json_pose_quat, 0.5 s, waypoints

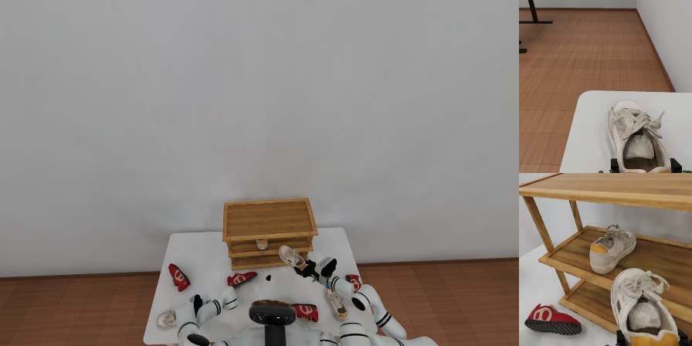R 347 -180 263, 64 51 -58, 58 -81 -7, 57. L 219 422 46, -2 79 -61, 100 3 0, 56. Camera -85 46 1366, 70 -4 -72, -6 -100 -1
{"right": {"position": [0.347, -0.180, 0.263], "rotation": [0.171, -0.850, -0.258, -0.426], "gripper": 0.057}, "left": {"position": [0.219, 0.422, 0.046], "rotation": [0.313, -0.626, -0.644, -0.308], "gripper": 0.056}}

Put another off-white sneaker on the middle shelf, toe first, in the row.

{"right": {"position": [0.472, -0.118, 0.273], "rotation": [0.046, -0.892, -0.066, -0.446], "gripper": 0.016}, "left": {"rotation": [0.314, -0.627, -0.642, -0.308], "gripper": 0.015}}
